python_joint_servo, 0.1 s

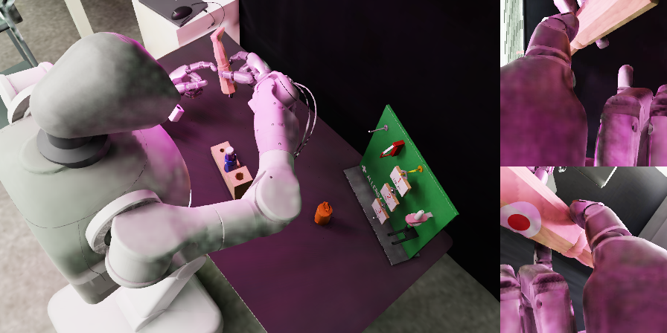R joints 72 -13 16 64 -63 23 3, 475 169 275, -48 76 -43, -87 -45 19, 32, tips -50 -75 199, -47 -119 199, -26 -78 97, -6 -81 91, 13 -87 80. L joints -6 -25 84 95 -65 -5 25, 444 211 226, 48 -83 29, 88 45 -18, 57, tips -56 65 195, -57 134 196, -28 80 95, -8 83 91, 11 89 81. Camera -20 -527 1156, 33 39 -86, 77 -64 0
right.servo_j([1.264, -0.222, 0.281, 1.112, -1.100, 0.394, 0.052])
right.gripper.move(0.032)
right.move_thumb(-0.050, -0.075, 0.199)
right.move_index(-0.047, -0.119, 0.199)
right.move_middle(-0.026, -0.078, 0.097)
right.move_ring(-0.006, -0.081, 0.091)
right.move_little(0.013, -0.087, 0.080)
left.servo_j([-0.103, -0.429, 1.468, 1.666, -1.139, -0.088, 0.444])
left.gripper.move(0.057)
left.move_thumb(-0.056, 0.065, 0.195)
left.move_index(-0.057, 0.134, 0.196)
left.move_middle(-0.028, 0.080, 0.095)
left.move_ring(-0.008, 0.083, 0.091)
left.move_little(0.011, 0.089, 0.081)

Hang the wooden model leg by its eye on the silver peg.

right.servo_j([1.233, -0.230, 0.309, 1.118, -1.034, 0.394, 0.045])
right.gripper.move(0.000)
left.gripper.move(0.060)
